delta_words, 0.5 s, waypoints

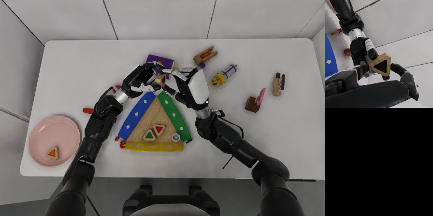R -18 637 305, -91 18 37, -3 -92 38, 41, tips -13 122 172, -10 186 169, -14 119 104, -35 126 109, -55 129 107. L -24 639 310, 81 -44 -39, 36 -15 92, 41, tips 3 119 176, 1 182 172, 10 120 106, 31 124 110, 49 127 105. Camera 849, -3 95 32, 100 3 0

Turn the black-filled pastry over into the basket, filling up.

R right 0 close 10i500501500 L right 0 tipaway 0 close 9t500499500i500500500
